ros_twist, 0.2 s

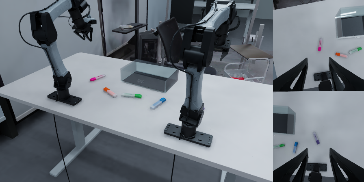R 272 -377 276, 37 6 -93, 4 -100 -5, 54. L 268 360 278, 38 -6 -92, -15 -99 0, 55. Camera -723 -464 616, 78 39 -49, 44 -90 -1

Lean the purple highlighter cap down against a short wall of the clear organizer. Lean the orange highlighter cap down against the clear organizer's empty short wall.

right_twist: {linear: {x: 0.009, y: 0.040, z: -0.179}, angular: {x: -0.13, y: 0.51, z: 0.28}}
right_gripper: {position: 0.054}
left_twist: {linear: {x: -0.075, y: -0.151, z: -0.147}, angular: {x: 0.45, y: 0.33, z: -1.14}}
left_gripper: {position: 0.054}
